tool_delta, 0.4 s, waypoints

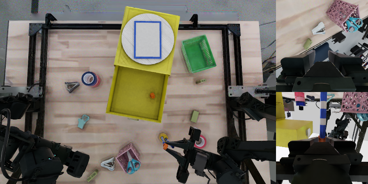R 114 544 -150, -95 5 31, -31 4 -95, 15. L -190 543 -200, 44 75 -50, 83 -55 -9, 30. Camera 699, 2 100 8, 100 -2 0

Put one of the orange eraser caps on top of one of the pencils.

R507501503500494500485 L500500500500500500501
